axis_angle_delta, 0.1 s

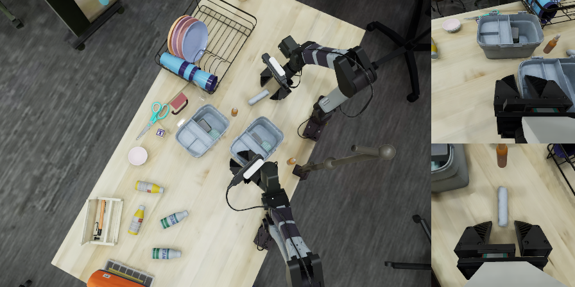R 251 -257 24, 32 55 -77, 87 -49 1, 60. L 245 77 91, 80 -29 -52, -35 -94 -1, 30. Camera 239 257 1244, 9 -16 -98, -90 -45 -1

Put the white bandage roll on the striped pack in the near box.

right position: -0.1 0.0 -0.4; rotation: 0.48 0.75 -0.45 1.4; gripper: 5.9
left position: 0.1 0.0 0.1; rotation: -0.14 -0.56 -0.82 0.3; gripper: 2.9
